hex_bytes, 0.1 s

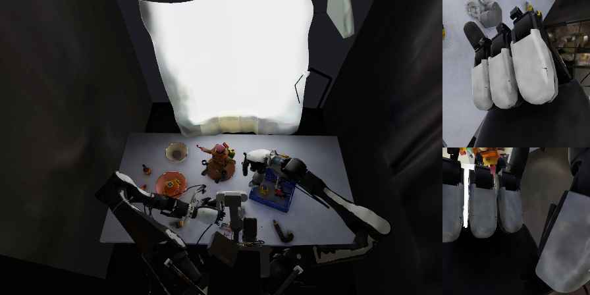R 97 963 452, -67 62 -40, 32 -25 -91, 44, tips 32 109 76, 35 40 81, 22 77 10, 38 76 -3, 52 74 -17. L -43 1140 411, 24 87 43, 86 1 -50, 51, tips 31 -106 76, 32 -30 79, 21 -71 12, 36 -70 -1, 51 -70 -13. Camera 1200, -1 85 53, 100 2 0

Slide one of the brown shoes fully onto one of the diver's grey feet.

80080080080080080077F8008008008008008008008008008008008008008008007E48018087EE8178267C0800800800800800800800800800800800800800800800
